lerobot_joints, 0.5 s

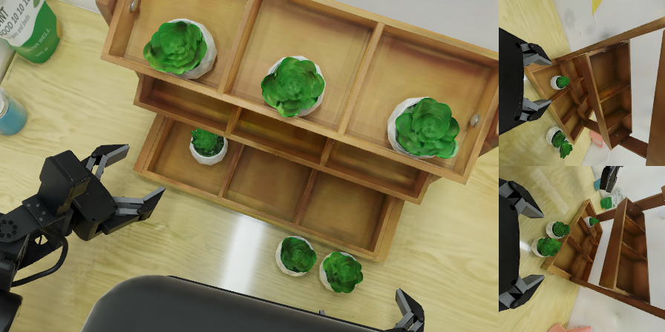R joints 60 -22 10 -128 1 7 6, 189 -135 107, 73 42 -55, 50 -87 0, 107. L joints 49 12 10 -135 -3 22 -35, 276 208 154, 70 -48 -53, -56 -83 0, 75. Camera 154 16 906, 22 6 -97, 26 -97 0
{"right_j1.pos": 59.9, "right_j2.pos": -22.4, "right_j3.pos": 9.8, "right_j4.pos": -127.9, "right_j5.pos": 1.2, "right_j6.pos": 6.9, "right_j7.pos": 6.0, "right_grip.pos": 100, "left_j1.pos": 49.1, "left_j2.pos": 12.2, "left_j3.pos": 10.3, "left_j4.pos": -134.8, "left_j5.pos": -3.0, "left_j6.pos": 21.8, "left_j7.pos": -35.2, "left_grip.pos": 70}

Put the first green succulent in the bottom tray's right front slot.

{"right_j1.pos": 53.7, "right_j2.pos": -21.8, "right_j3.pos": 11.9, "right_j4.pos": -119.5, "right_j5.pos": 1.4, "right_j6.pos": 4.2, "right_j7.pos": 7.0, "right_grip.pos": 70, "left_j1.pos": 49.1, "left_j2.pos": 12.2, "left_j3.pos": 10.3, "left_j4.pos": -134.8, "left_j5.pos": -3.0, "left_j6.pos": 21.8, "left_j7.pos": -35.2, "left_grip.pos": 70}
